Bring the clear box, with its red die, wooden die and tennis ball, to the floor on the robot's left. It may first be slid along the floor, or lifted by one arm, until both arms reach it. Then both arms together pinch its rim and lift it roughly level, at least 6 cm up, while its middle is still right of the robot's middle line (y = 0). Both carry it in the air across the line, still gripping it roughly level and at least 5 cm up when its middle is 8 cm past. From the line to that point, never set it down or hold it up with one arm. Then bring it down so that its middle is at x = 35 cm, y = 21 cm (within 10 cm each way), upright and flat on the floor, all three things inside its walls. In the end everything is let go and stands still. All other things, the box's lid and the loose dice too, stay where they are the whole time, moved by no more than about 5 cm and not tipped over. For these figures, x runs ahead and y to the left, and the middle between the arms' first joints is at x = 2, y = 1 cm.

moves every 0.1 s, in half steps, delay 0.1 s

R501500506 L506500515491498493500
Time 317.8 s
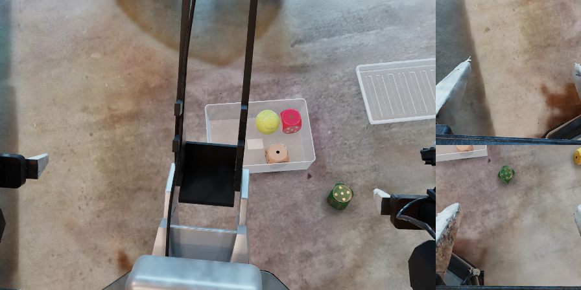C566 R583690312503580559600500496101 L422685329504581559600502491101

R499498512496498500500 L513500529484498488500
R497498529490496503500 L523504544476498483500
R495496543487494506500 L526510551474498483500
R495500557487494506500 L535520554474500485500
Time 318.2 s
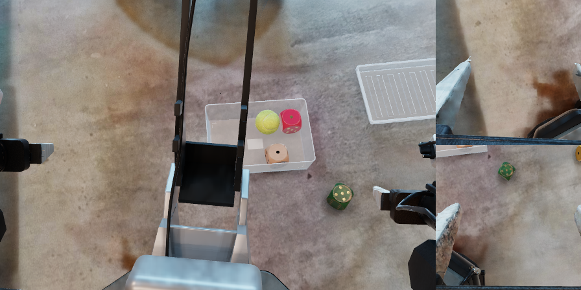C566 R583691315501583555600501496101 L424686335508586550600494494101

R493506559487494506500 L547526553476504485500
R491514557487494506500 L544534549479500492500
R493520559489494505500 L544538549479498494500
R495516539492496503500 L542526529485504492500
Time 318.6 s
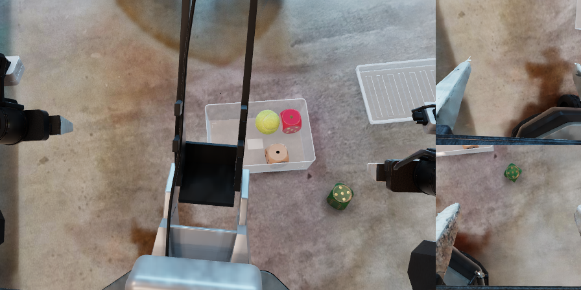C566 R582692325496588548600504499101 L431691345515592537599486496101

R493520539492496503500 L536528528490500497500
R488526548493494505500 L542534533490498499500
R489524542493496505500 L539530526490502497500
R490530537492496503500 L541534523490502499500
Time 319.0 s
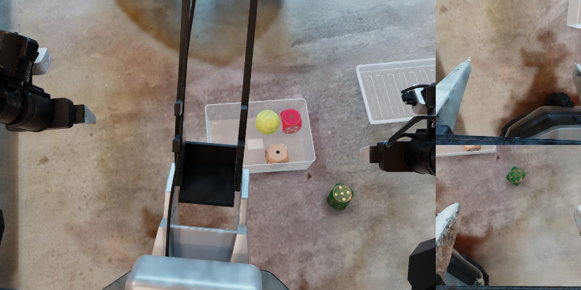C566 R581697333494591542600506501101 L438697350517594529599483497101

R485534546494496503500 L546538529492498501500
R487532540494496503500 L543536523492500501500
R484538538495494505500 L543538519492500501500
R485544544494496503500 L547542525
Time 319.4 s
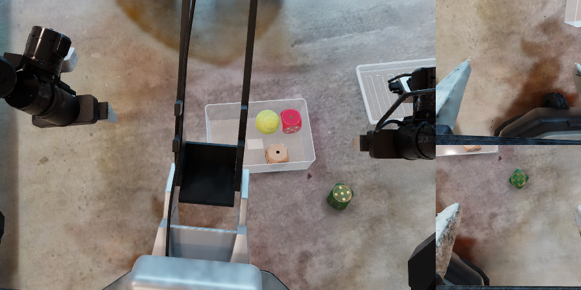C566 R579703340492592538600507503101 L446704354516596524599484498101

R487542540494496503500 L543538523496500500500
R484544538496496502500 L542542517494500503500
R483550542496496502500 L547546523496496504500
R482546538 L545542521
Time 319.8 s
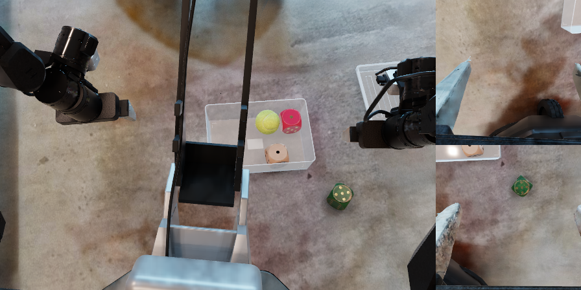C566 R577711347491593534600508504101 L454711359515596522599485500101

R484548534496496502460 L544544517496500502460
R482550538500498502460 L545548523496498504460
R484548536500498502460 L545544525498496502460
R482552532498496502463 L545548521498498502463
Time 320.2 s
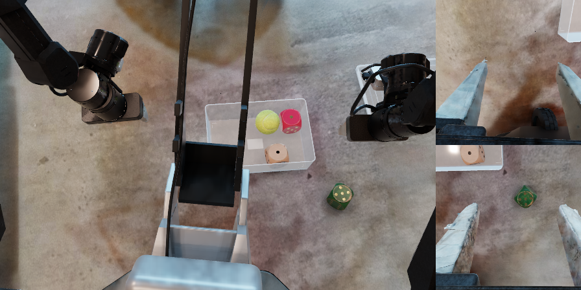C566 R575721354490594532599509505063 L462720363513597519599487501063

R482552538500498502475 L545550525500496504475
R482548538502498502490 L543546525502496504490
R484550534 L545550521
R484552538 L547554525500496502500
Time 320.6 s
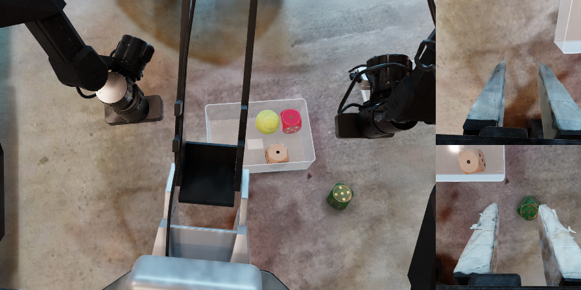C566 R572730360489594532599510505033 L469729367510598519599489503032

R484548538 L543550525
R484548538 L545552521
R483550542504500500500 L545554521500498502500
R485548540 L543550521
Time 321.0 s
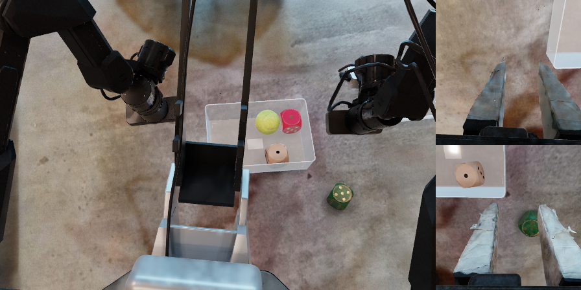C566 R571740367489594532599510505033 L478739372509597520599489505032

R482550536 L545552519
R483550540 L549554520502498502500
R482546538504498502500 L545550519
R483546530 L542546511
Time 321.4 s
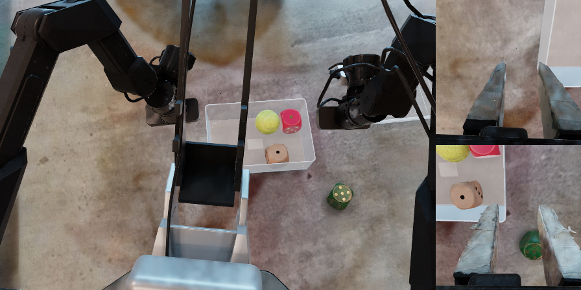C566 R568749374490593534599509505033 L486749376508597521599490505032

R485542528 L538538512
R485534526 L536532512
R486522518 L525522507
R488518514 L521518506
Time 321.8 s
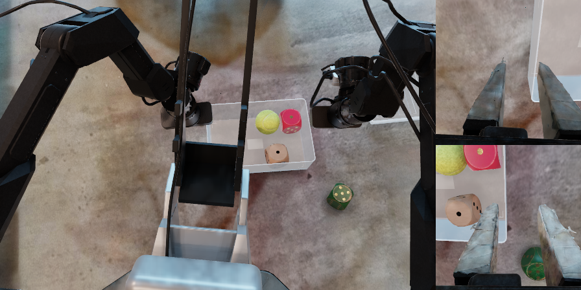C566 R567757379489593535599509505033 L492756378508597521599490505032

R488518514 L519516504500498500500
R489516511 L519514504
R489514507 L514512500
R491512507 L514510502
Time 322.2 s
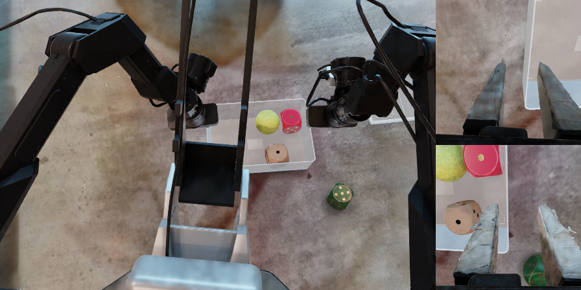C566 R566760381489593535599509506033 L495759379508597521599490506032

R491506507 L508506501
R491508505 L510506501
R491508507 L512508501500500498500
R491510507 L512508501
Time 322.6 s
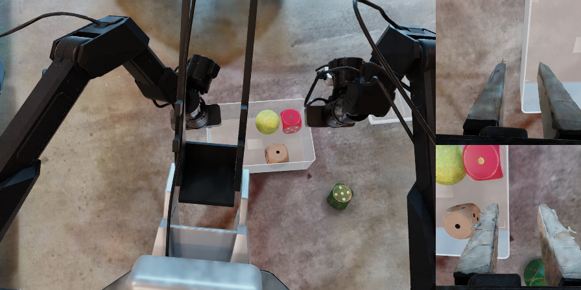C566 R565762382489593535599509506033 L497761379509597521599490506032

R493504505 L508504499
R494500503 L504500500
R494498501
R494498503
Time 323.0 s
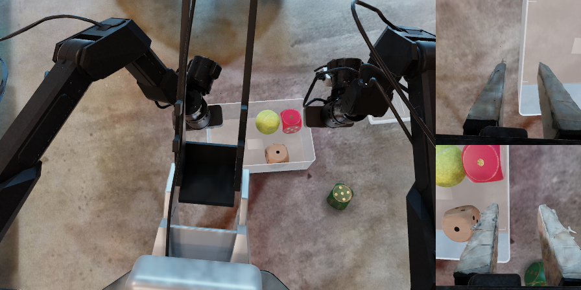C566 R565763382489593535599509506033 L498762379509597521599489506032

R494498503
R494498501
R494498501
R494498501
R494498501
R494498501
R496498500
hold
R496498502
R496498502
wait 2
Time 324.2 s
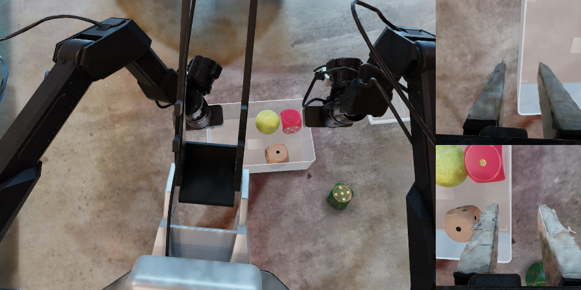C566 R564763382489593535599510506033 L498762379509597521599489506032

hold
R494516501 L504514498
R490530501 L506530497
R486554498 L509550493
R484568498 L509564491
R486564500 L504560496
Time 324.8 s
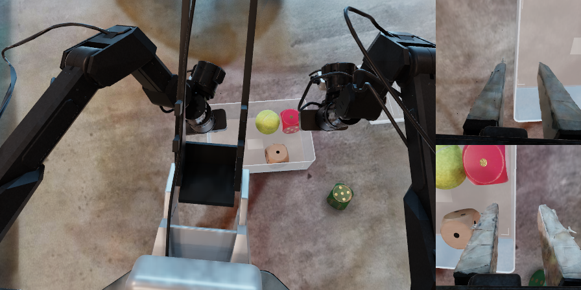C566 R562770383489593535599510506033 L500767379510597521599489506032

R490554499 L502552498
R494538501 L500538502
R496528504 L500530502
R498516504500500500467 L498518502502500502468
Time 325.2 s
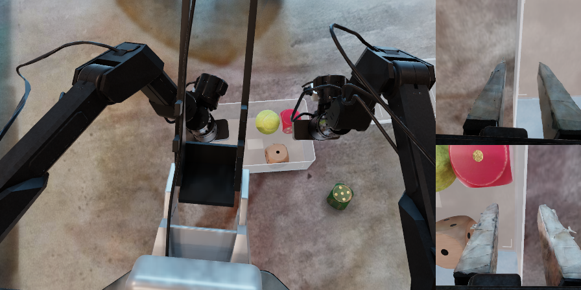C566 R560779382489593534599510506033 L501776378509597521599489506032

R500506504500500500467 L496508502502500502468
R502500502500500500481 L496502500500500500481
hold
hold
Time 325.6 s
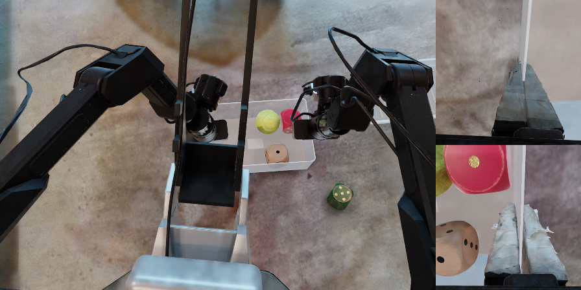C566 R561780383489593534599509506003 L500777378508597522599491506002

hold
R498488498 L502490500
R498476498 L502478502
R496454500 L500456500
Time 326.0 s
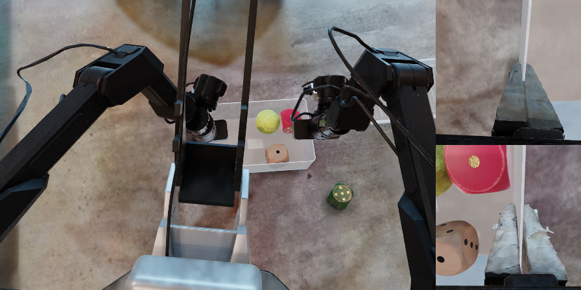C566 R561780382489593534599510506002 L500777378509597521599490506002

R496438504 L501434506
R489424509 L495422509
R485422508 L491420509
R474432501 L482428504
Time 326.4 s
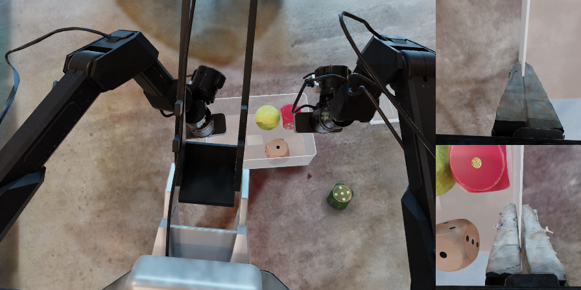C566 R560769383490593534599508506001 L499767378509597521599490506001

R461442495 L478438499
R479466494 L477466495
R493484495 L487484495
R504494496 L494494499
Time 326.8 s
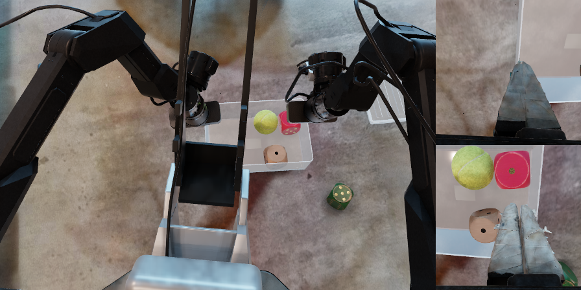C566 R555759384488593535599510507000 L497756379510597522599488507000

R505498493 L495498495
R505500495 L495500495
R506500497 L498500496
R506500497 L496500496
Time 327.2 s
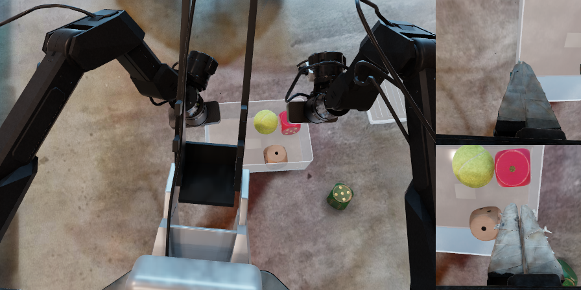C566 R555759383488593535599510507000 L496756378510597522599488506000

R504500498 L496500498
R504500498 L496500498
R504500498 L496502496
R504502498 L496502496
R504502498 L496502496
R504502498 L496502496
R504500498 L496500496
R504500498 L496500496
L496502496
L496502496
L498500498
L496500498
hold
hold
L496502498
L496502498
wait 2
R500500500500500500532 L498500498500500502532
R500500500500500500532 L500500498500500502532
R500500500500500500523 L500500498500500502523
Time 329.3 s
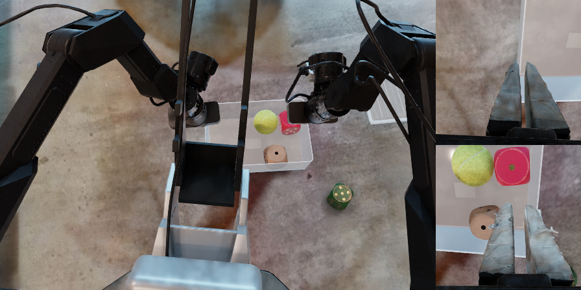C566 R555759383488593534599510507017 L496756378509597522599489507017

R500500502500500500505 L500500498500500500505
hold
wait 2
R514510500 L502516500
R526518499 L506530501
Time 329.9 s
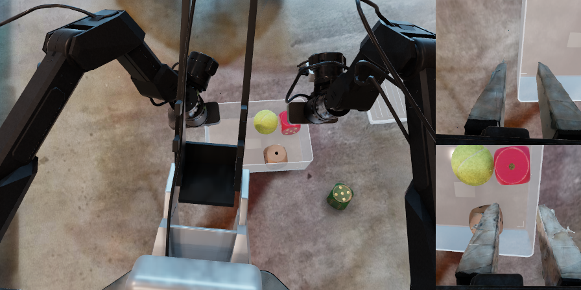C566 R555759382488593534599510507031 L496756378509597522599489506031

R534542500 L510552501
R528562499 L511566505
R516576498 L509572505
R504576500 L509570505
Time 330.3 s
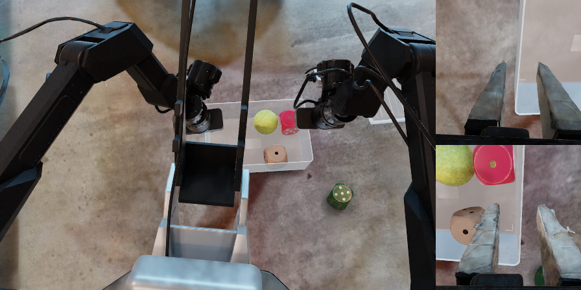C566 R560767382489594534599510506031 L498765378509597521599489507031

R496562502 L506560503
R494550503 L504548504
R496536504 L502536504
R497526506 L501528506
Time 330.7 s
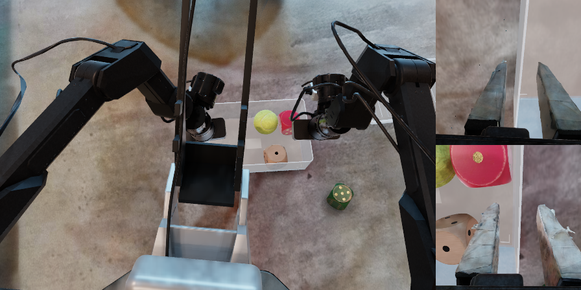C566 R560778381489594533599510506031 L500776378509597522599489507031

R498514504504500502469 L500516504500502500469
R498504504504500502469 L498506502500502502469
R500502502500500500482 L498500502500500500482
L500500504
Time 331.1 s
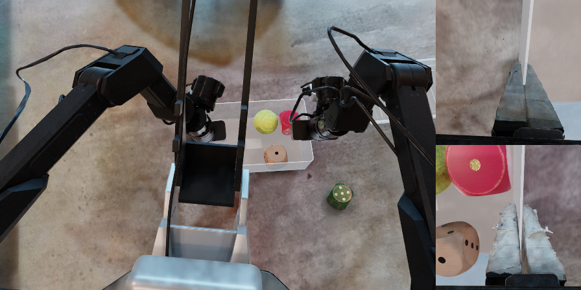C566 R560780382489593535599510506002 L500778378509597521599490506002

hold
hold
L500500504
L500500504
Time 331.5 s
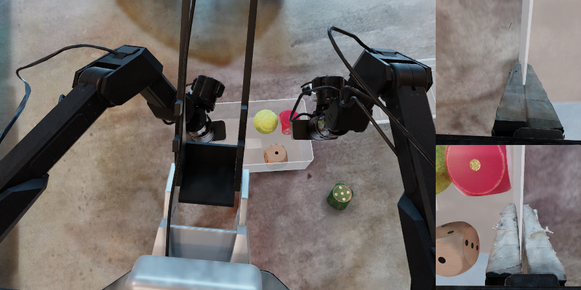C566 R560780382489593535599510506002 L500778378509597521599490506002

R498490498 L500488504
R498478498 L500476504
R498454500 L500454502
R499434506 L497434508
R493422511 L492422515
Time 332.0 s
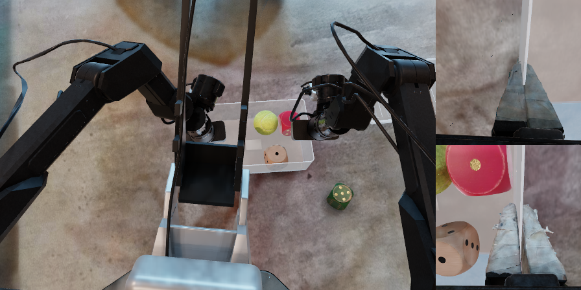C566 R560776381488594533599510506002 L499775376509598519599490506002

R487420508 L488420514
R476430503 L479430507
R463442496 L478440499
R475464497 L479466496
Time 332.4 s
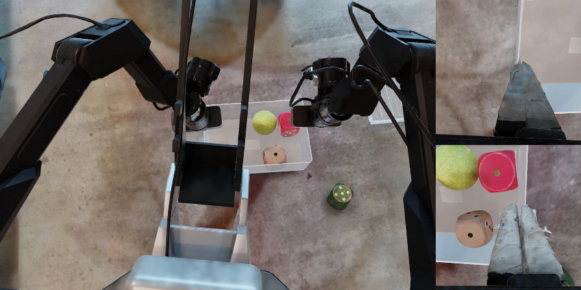C566 R557762383489593535599509506000 L496761379510597521599489506000

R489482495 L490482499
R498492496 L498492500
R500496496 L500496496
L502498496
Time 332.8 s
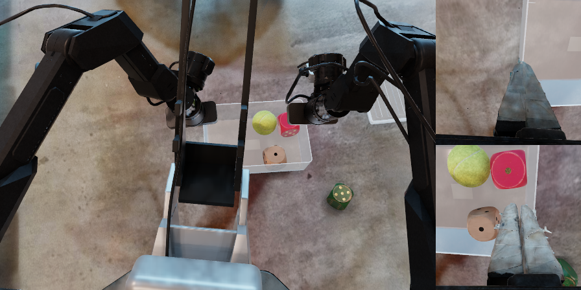C566 R555759382489593534599510506000 L495757379510597522599489507000

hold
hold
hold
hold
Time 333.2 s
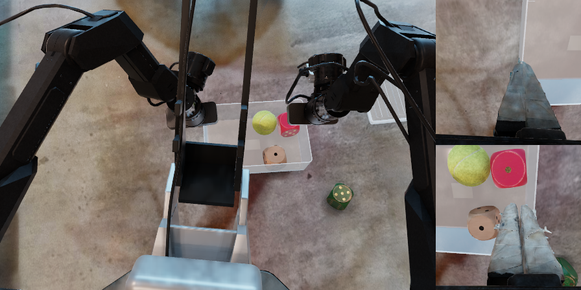C566 R555759382489593534599510506000 L495757379510597522599489506000

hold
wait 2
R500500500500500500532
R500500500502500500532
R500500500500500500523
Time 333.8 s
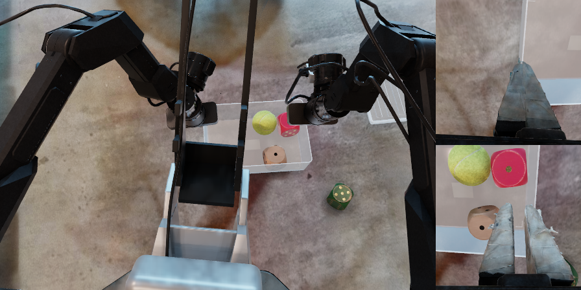C566 R555759382489593534599510506017 L495757379509597522599489506000

R500500500500500500505
hold
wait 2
R512508503 L500500500500500500532
R525518503 L500500500500500500532
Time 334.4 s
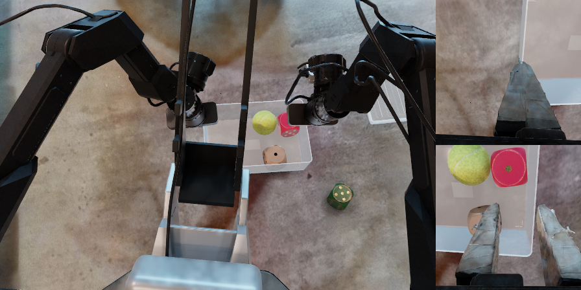C566 R555759382489593534599510506031 L495757378509597522599489506004

R530544502 L504518500500500500523
R528566501 L510536499500500500505
R516574498 L514560496
R506566497 L514570498
